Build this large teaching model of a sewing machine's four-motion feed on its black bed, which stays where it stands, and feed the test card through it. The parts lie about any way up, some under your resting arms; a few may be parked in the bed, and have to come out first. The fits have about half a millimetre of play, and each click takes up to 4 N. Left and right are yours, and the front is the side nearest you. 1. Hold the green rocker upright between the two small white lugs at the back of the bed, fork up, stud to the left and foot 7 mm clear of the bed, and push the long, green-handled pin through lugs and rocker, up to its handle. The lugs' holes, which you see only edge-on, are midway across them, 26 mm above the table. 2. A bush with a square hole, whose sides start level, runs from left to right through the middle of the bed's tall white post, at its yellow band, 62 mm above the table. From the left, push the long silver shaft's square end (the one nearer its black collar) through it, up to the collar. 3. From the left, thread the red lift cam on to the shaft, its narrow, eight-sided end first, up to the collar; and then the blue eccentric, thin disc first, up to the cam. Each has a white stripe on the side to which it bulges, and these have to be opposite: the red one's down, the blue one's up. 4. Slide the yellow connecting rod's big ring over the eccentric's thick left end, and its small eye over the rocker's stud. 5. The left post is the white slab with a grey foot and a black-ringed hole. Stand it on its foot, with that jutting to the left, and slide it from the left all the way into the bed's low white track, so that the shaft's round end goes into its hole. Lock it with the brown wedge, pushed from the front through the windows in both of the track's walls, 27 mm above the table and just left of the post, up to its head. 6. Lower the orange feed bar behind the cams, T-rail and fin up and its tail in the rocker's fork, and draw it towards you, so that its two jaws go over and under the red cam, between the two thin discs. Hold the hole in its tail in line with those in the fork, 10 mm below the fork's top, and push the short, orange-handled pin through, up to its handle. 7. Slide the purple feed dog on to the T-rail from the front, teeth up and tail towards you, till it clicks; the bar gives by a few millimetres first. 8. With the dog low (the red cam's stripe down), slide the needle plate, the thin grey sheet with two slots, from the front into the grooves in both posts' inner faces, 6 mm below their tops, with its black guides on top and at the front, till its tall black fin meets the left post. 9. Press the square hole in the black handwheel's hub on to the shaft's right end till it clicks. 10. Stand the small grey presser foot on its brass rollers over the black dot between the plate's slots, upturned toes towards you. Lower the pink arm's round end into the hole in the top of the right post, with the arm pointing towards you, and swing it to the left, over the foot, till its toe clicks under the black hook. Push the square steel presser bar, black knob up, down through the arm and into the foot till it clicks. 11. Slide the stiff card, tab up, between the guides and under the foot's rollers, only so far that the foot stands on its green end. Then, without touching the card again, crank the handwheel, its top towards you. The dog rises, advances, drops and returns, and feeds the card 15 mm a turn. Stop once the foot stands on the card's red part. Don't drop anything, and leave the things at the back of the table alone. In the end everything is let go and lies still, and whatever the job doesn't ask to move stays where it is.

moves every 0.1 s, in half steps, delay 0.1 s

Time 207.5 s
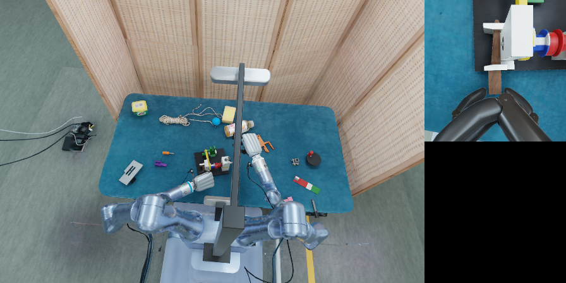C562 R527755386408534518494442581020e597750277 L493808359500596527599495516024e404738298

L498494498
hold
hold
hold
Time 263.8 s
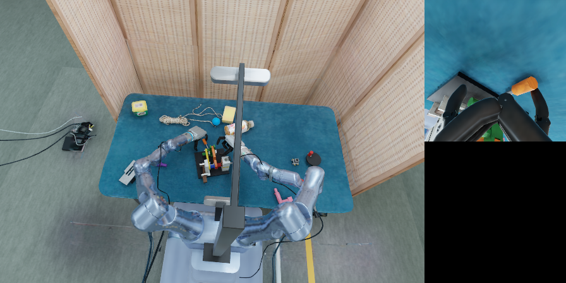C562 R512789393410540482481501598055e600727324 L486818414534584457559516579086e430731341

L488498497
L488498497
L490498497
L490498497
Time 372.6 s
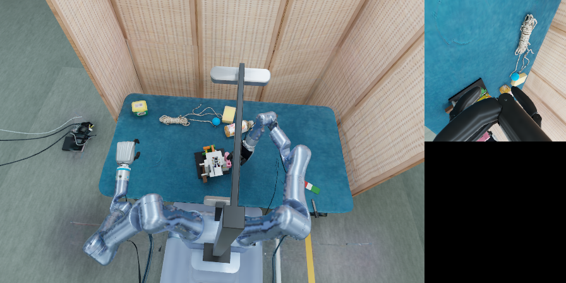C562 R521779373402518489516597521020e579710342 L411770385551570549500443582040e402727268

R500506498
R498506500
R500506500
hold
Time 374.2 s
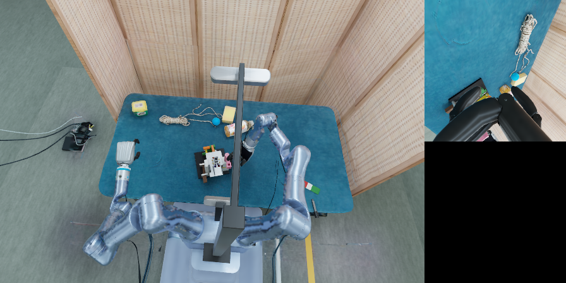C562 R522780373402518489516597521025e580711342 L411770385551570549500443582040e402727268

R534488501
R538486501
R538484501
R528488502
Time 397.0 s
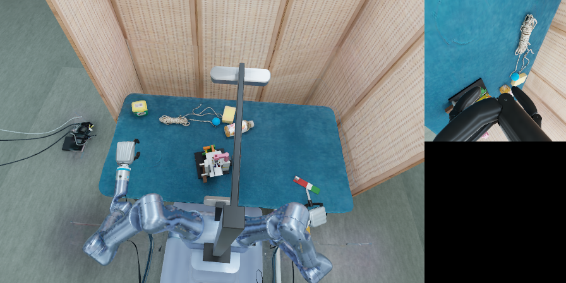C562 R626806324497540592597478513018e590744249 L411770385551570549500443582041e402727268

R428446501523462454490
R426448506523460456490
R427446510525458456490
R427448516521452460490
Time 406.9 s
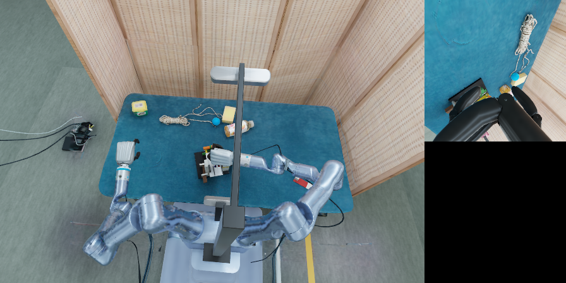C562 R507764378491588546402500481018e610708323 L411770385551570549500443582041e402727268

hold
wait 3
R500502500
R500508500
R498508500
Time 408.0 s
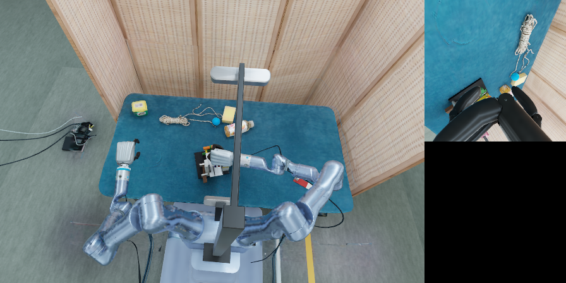C562 R507765377491588546402499482018e610709323 L411770385551570549500443582041e402727268

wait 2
R498502502
R498504502
R498506500
R500506500
R500506500
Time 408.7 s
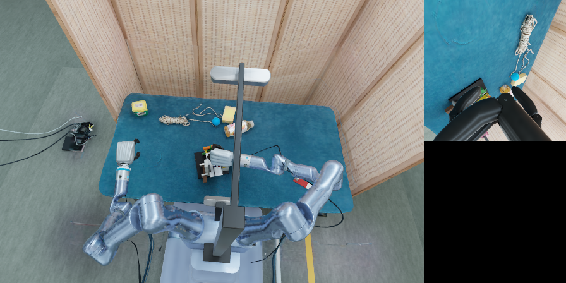C562 R507765378491588546402500482018e610709323 L411770385551570549500443582041e402727268

R500506500
R500506500
R500506500
R500506500
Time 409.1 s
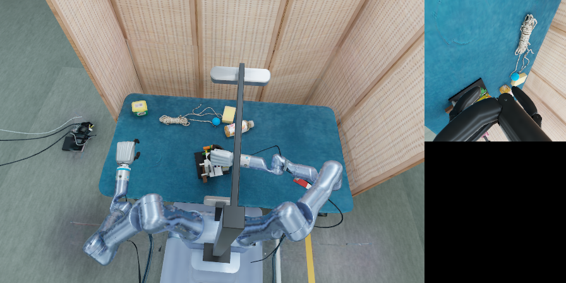C562 R507766378491588546402500482018e610710324 L411770385551570549500443582041e402727268

R500508500
R498508500
R498506500
R500506498
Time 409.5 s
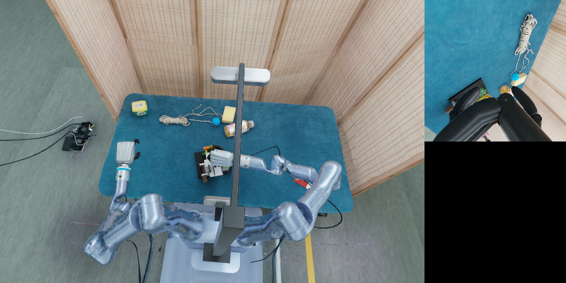C562 R507768378491588546402500482018e609711323 L411770385551570549500443582041e402727268

R500500500
R500500500
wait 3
R500502500
R500504498
R500506498
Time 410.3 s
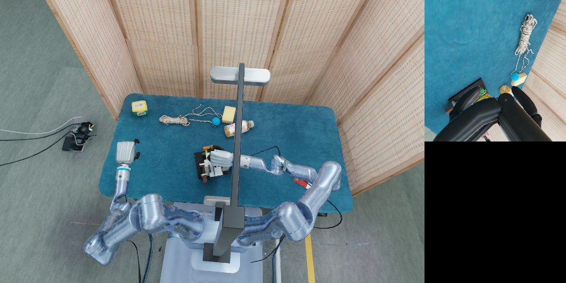C562 R507768378491588546402500482018e609711323 L411770385551570549500443582041e402727268

R500506498
R500506498
R500508498
R500508498
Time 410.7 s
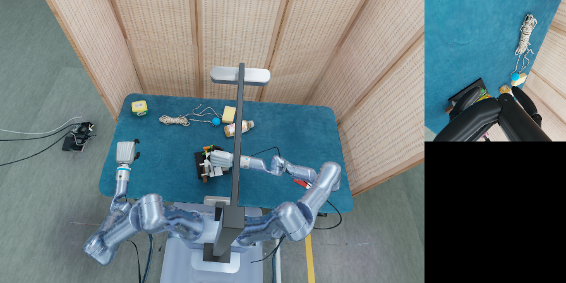C562 R507769378491588546402500482018e609712323 L411770385551570549500443582041e402727268

R500506500
R500506500
R500508498
R500506498
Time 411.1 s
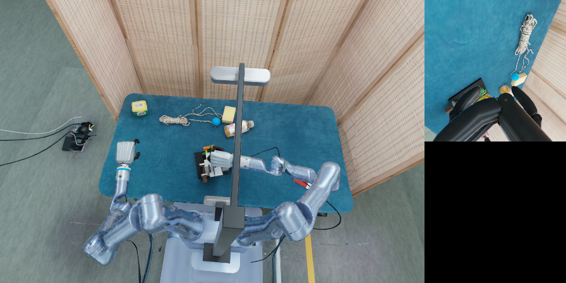C562 R507770378491588546402500482018e609713323 L411770385551570549500443582041e402727268

R500504498
R500500500
hold
hold
hold
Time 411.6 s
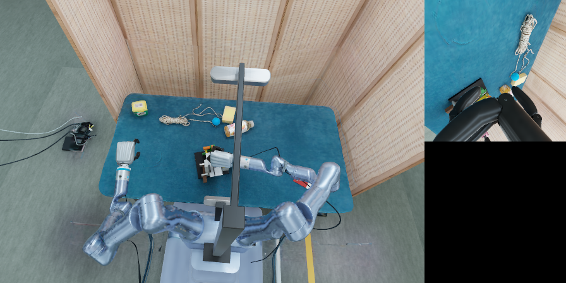C562 R507770378491588546402500481018e609713323 L411770385551570549500443582041e402727268

hold
R500500500500500500516
R500500500500500500516
R500500500500500500512
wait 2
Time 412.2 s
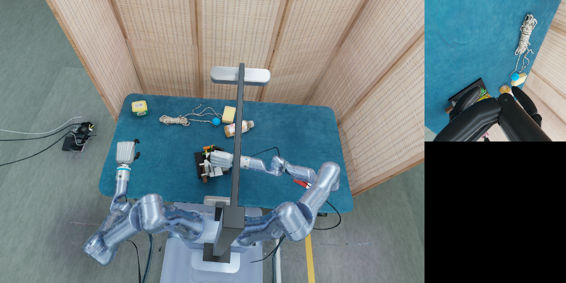C562 R507770378491588546402500481024e609712323 L411770385551570549500443582041e402727268

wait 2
R504496498
R508490493
R513480491
R517472489
R519470487
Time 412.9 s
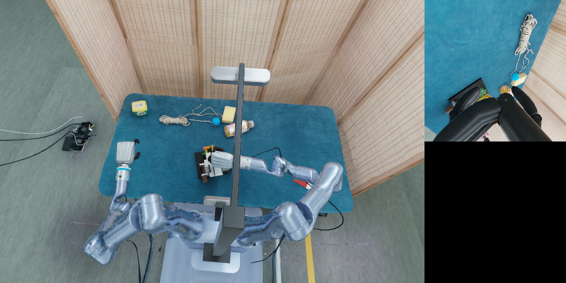C562 R508767375490588546402499481024e611710322 L411770385551570549500443582041e402727268

R521470486
R517478493
R512486497
R506492500
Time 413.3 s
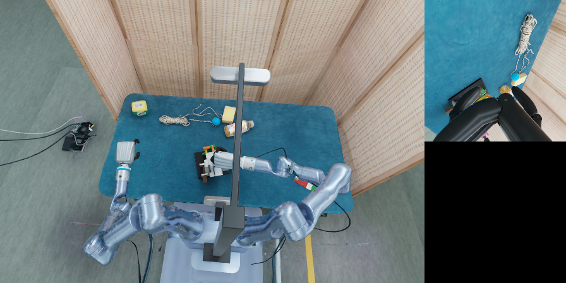C562 R511762373491588546402499481024e614706319 L411770385551570549500443582041e402727268

R502496502
hold
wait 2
R528508498498516502500
R552516494494532504500
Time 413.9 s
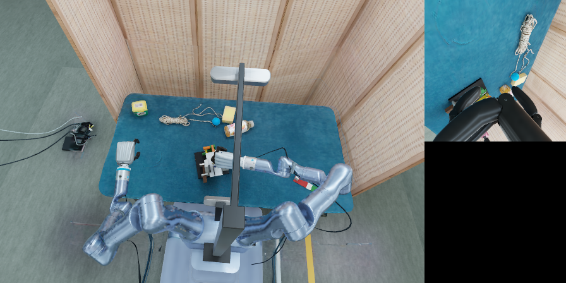C562 R512761372491588546401499483024e615707316 L411770385551570549500443582041e402727268

R580528492486550507500
R598532493485562509500
R608538492483568509500
R608536492483568511500
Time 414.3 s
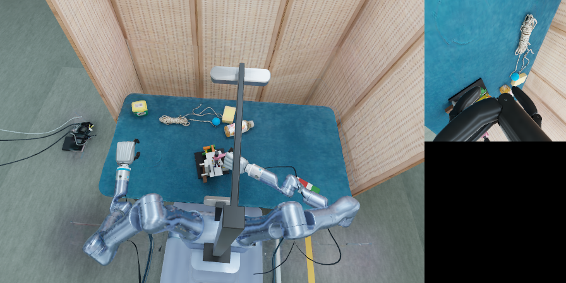C562 R528766371502592540402494519024e618725290 L411770385551570549500443582042e402727268

R608536490485568511500
R610536490485568509500e402562375
R612536490485568509500e394546402
R614536489488566505500
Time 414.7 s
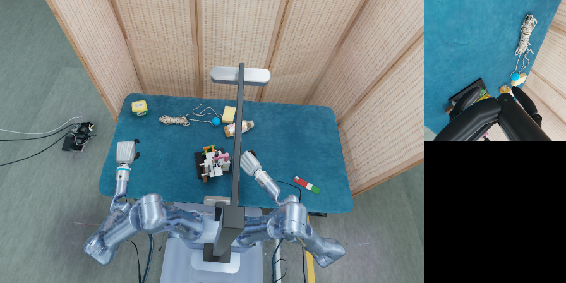C562 R550774368510596525424491564024e600743261 L411770385551570549500443582042e402727268

R611544486489566511500
R613546485489566511500
R615552483491566511500e417520492
R615550483493566511500e483512515
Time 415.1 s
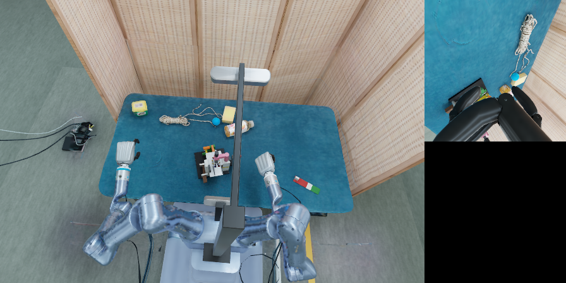C562 R573783366510599512463493593024e577750250 L411770385551570549500443582042e402727268

R619550483494558500500
R617546487496556500500
R615550485496556502500e540516553
R609546488496556502500
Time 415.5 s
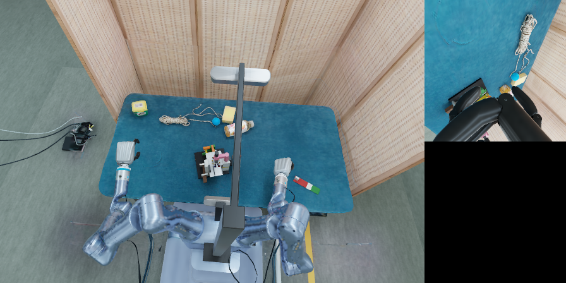C562 R599796362504600504514495599024e578753257 L411770385551570549500443582042e402727268

R599540488496550502500
R583536490498544504500e526510558
R566530491498534504500
R556524494498528502500
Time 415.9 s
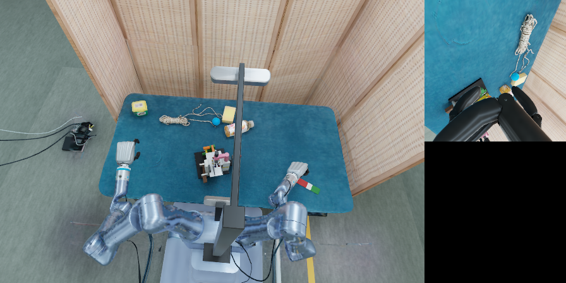C562 R616803360502600501542498591024e583755267 L411770385551570549500443582042e402727268

R536518497498520502500e529496534
R522512498498512502500e538490529
R512504499
R504502498
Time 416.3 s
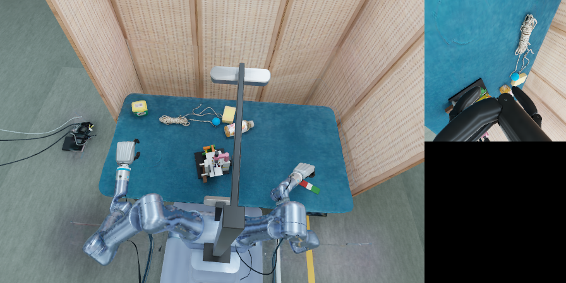C562 R623806359500600501554499584024e587755274 L411770385551570549500443582042e402727268

hold
hold
R498504502
R496508506
R495510508e523492518
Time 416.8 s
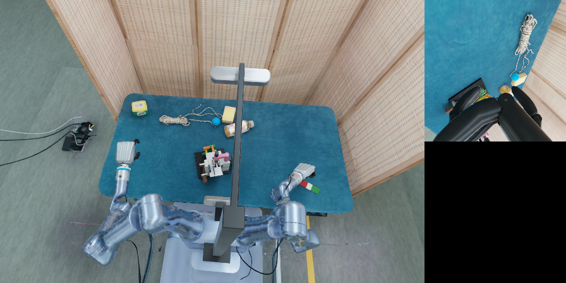C562 R623807359500600500554500584024e588755274 L411770385551570549500443582042e402727268

R493510509e532488524
R496508506
R496510506
R494512506e522490520
